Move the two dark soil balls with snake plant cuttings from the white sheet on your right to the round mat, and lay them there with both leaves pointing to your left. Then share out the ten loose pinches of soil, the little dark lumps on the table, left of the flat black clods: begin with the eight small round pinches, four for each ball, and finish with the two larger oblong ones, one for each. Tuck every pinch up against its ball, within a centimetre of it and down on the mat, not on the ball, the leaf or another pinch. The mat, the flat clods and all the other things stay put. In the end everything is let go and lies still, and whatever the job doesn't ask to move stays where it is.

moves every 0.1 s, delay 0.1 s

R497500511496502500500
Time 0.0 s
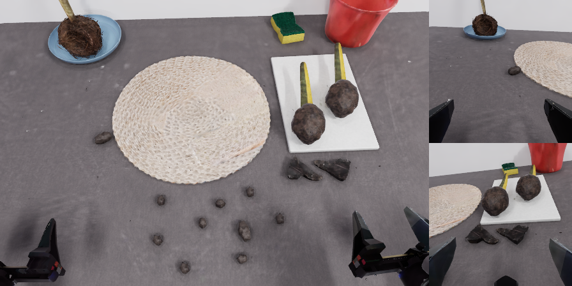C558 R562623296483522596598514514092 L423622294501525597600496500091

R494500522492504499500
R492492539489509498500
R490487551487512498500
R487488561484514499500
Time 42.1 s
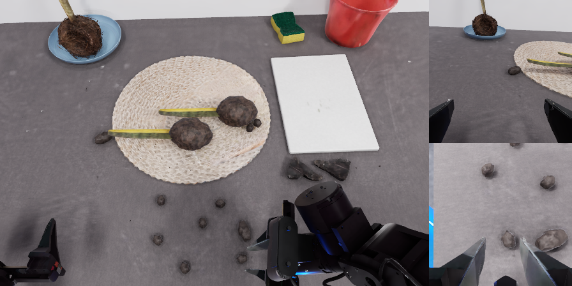C558 R513645279433574509512499599034 L423622294501525597600496500091

hold
R499508504
R498515507
R495519506
R493517503
R494510502
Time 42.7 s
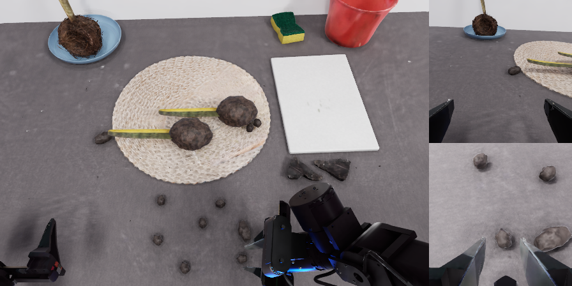C558 R511651281434575508513500599034 L423622294501525597600496500091

R497503501501500500474
R498500501500500500474
R499501500500500500486
R500500500500500500494
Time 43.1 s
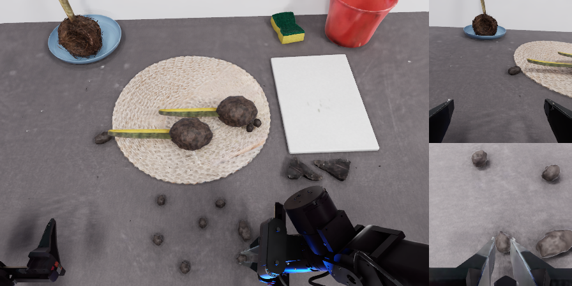C558 R511652281434574509512499599015 L423622294501525597600496500091

R500500500500500500494
R500500499500500500494
R500488499
R500476500
R500481500
R501494498
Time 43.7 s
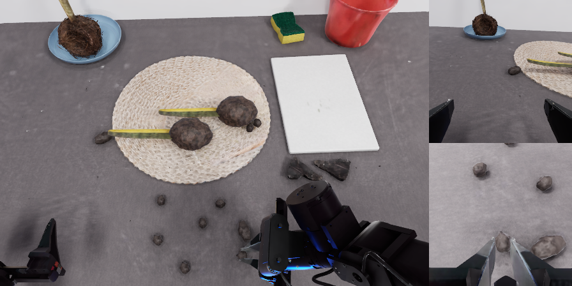C558 R510646282433573510513498599015 L423622294501525597600496500091

R501501497
hold
hold
hold
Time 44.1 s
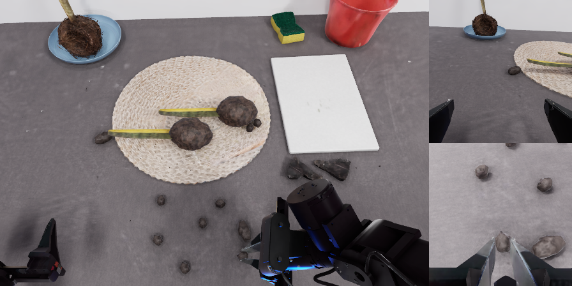C558 R511646281434574509512499599015 L423622294501525597600496500091

hold
R502496511
R504493523501499500490
R506492531501498500490
R507493532501496500490
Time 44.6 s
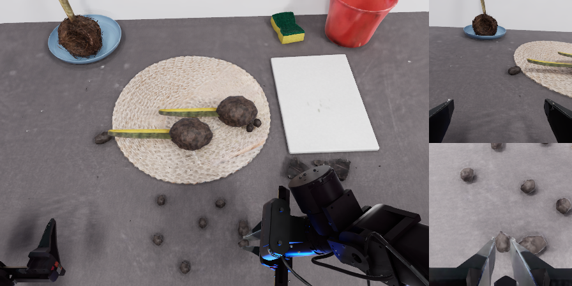C558 R511645288434575510514499599015 L423622294501525597600496500091

R507494531501496501490
R508495531502496501490
R508496531502496500490
R509497532501496500490
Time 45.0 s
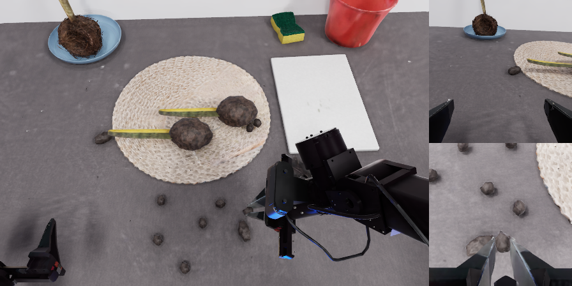C558 R514642302434574511512496599015 L423622294501525597600496500091

R506498520500496501490
R506499520500496501490
R507499526500496501490
R509499533501497501490
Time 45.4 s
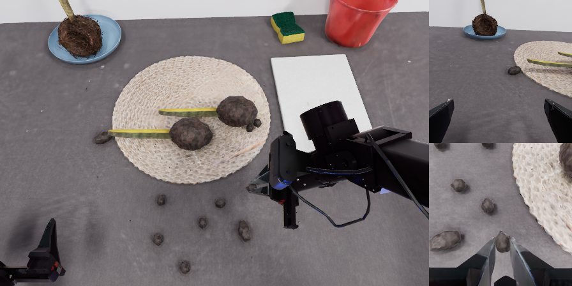C558 R517641315434574510508494599015 L423622294501525597600496500091

R507501521
R506501520500497501490
R507500526500496501490
R509499532501497501490
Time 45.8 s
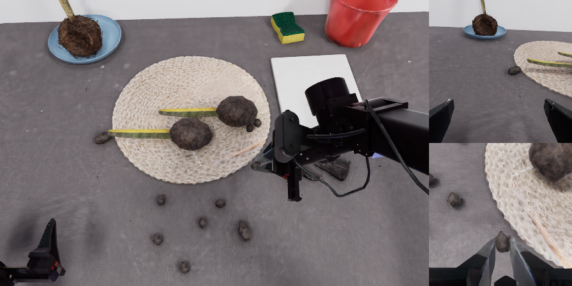C558 R520640327434574511506491599015 L423622294501525597600496500091

R507501520
R506501519500497501490
R506500526500496501490
R509500532500497501490
